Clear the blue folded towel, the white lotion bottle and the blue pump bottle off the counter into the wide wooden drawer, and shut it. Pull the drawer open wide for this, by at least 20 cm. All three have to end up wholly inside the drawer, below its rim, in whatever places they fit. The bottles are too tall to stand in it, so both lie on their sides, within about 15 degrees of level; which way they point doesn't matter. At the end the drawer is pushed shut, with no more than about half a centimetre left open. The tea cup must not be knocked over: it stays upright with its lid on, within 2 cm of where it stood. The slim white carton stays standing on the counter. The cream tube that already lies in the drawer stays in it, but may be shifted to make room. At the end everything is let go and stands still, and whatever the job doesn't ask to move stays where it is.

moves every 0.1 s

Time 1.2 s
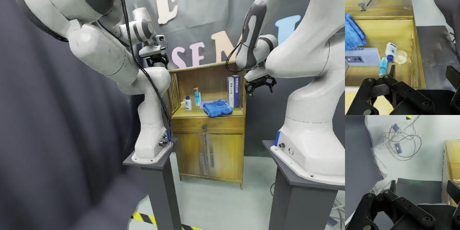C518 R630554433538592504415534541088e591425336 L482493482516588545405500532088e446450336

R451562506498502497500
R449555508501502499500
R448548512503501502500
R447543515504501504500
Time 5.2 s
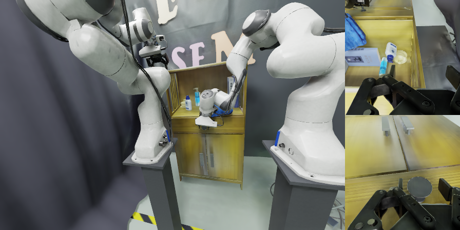C518 R549611476500587549406483530065e619466421 L482493482516588545405500532088e446450336

R501495484499500500460 L491505500490499503500
R498495473499500500460 L483510501479499507500
R490494456499499501460 L476512503471498509500
R484494440499499501460 L472511508468498511500
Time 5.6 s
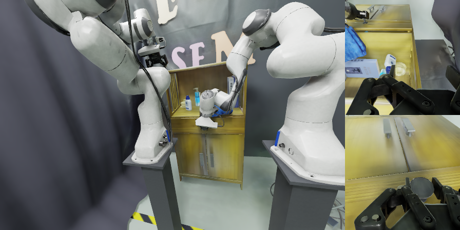C518 R549611474500587549406483531042e618466421 L479496480512593533405501531088e447446340

R480494426499499501460 L478506512476499509500
R477494418499499501460 L485502513485500507500
R476494416e489490495 L491499510492501505500
R477494417e491495498 L493496504496501503500
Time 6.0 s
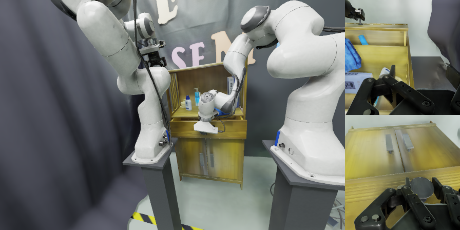C518 R542611453500587550406483531042e614463420 L476499483506599515405501530088e451434354

R477494419 L493494500498501502500
R478494422 L494494499
R479494423e492509505 L495495500
R479494424e492515508 L496498500
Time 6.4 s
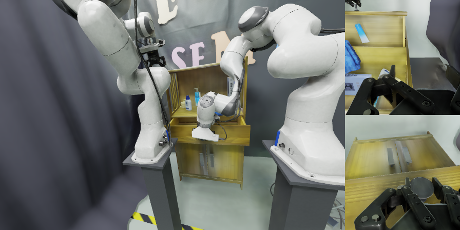C518 R536611434500586550406482530042e610465421 L474497483505599514405500530088e451433355

R481494432
R484494440
R490494458e501515507
R494494472e505510505
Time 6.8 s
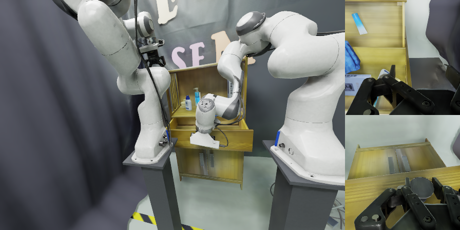C518 R532611421500586550406482530042e607469423 L474497483504599514405500531088e451433355

R497494482
R499494488
R500494491
R500494491
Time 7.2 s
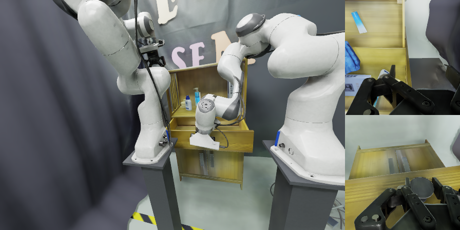C518 R531611419499587550406482530042e608471424 L474498483504599513405500531088e451433355

R500494491
R500494493
R500494493
R500494493
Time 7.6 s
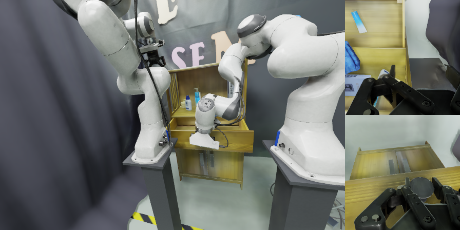C518 R531611418499587549407482531042e609472424 L474498483504599513405500531088e451433355

R501494493
R501494493
R501494493
R501494493500499500540
R501494493500499500540
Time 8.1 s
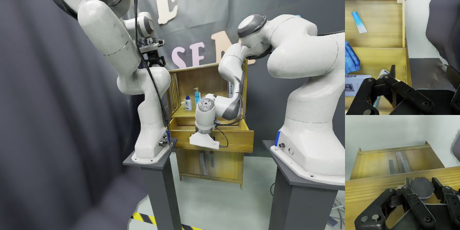C518 R531611418499587549407482531046e610472424 L474498483504599513405500531088e451433355

R501483490501498498540e514503501
R504475490503497496538e516499500
R510467493504493490528
R515463495505489485519
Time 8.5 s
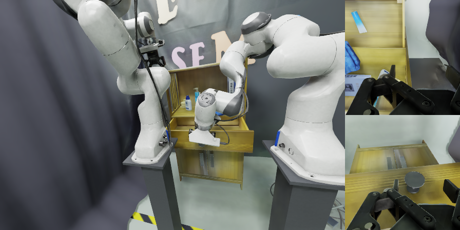C518 R529602414499586551405483526083e613470423 L474498483504599513405500531088e451433355

R518461501507485481509
R520459507510481478500e493458478
R522460514513479476500e489452473
R524461519514477474500
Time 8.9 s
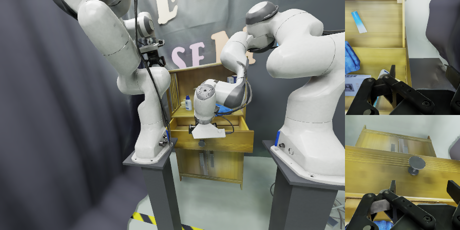C518 R532590413504582557400499509088e613463420 L474498483504599513405500531088e451433355

R527464526514477472500
R529466532515476471500
R534470540515477471500
R537473545515477470500
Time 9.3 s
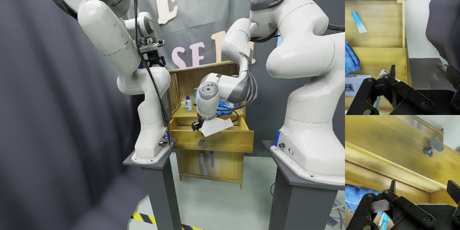C518 R539581419509572568404524487088e612453413 L474498483504599513405500531088e451433355

R540479551515479471500e494453457
R540483555515479472500e492457457
R543487561515479472500
R545491565514478472500
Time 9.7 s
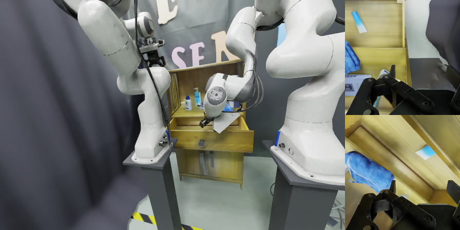C518 R549577430512561578416548476088e613444406 L474498483504599513405500531088e451433355

R548493564511478471500
R550493562509478470500
R551491555506478468500e493470460
R551488549503478467500e491469456
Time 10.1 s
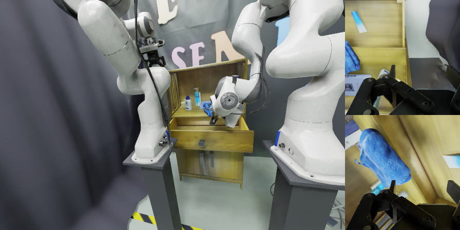C518 R564577448510550586442573464088e614438398 L474498483504599513405500531088e451433355

R549484539500479467500
R548479533498479466500
R546480529497481469500
R543482528497483471500
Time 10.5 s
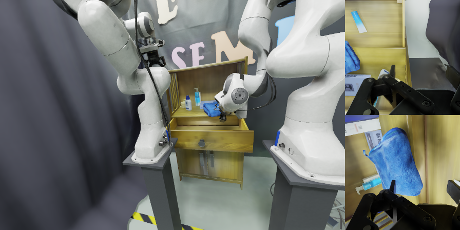C518 R577575456509550586473584453088e614432388 L474498483504599513405500531088e451433355

R536489529498487477500
R528496530498490482500
R517499524499493489500
R509500520499496494500
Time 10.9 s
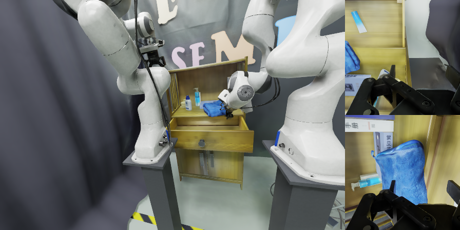C518 R585573460509549587492587451088e614429384 L474498483504599513405500531088e451433355

R504500515499497497500
R501500513498498498500e499501501
R501500512498498498500
R501500513
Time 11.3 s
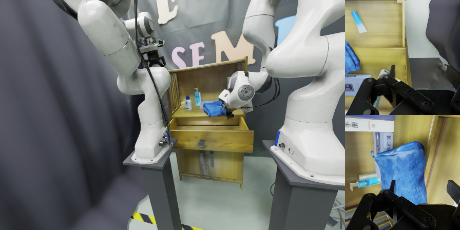C518 R586574461509550586493587450088e614430384 L474498483504599513405500531088e451433355

R500498511
R499498507
R498499503
hold
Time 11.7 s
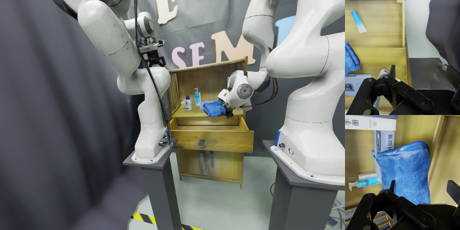C518 R586573464509551586495586450088e614430385 L474498483504599514405500531088e451433355

hold
hold
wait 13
R502504508
R503509518
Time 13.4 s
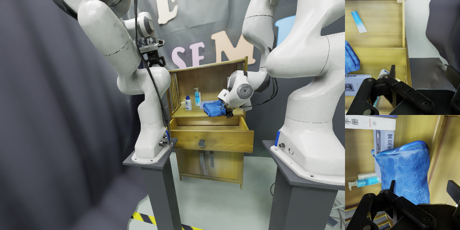C518 R586573464509551586495586450088e614430385 L474498483504599514405500531088e451433355

R503514527
R501519533
R499525535
R497528536
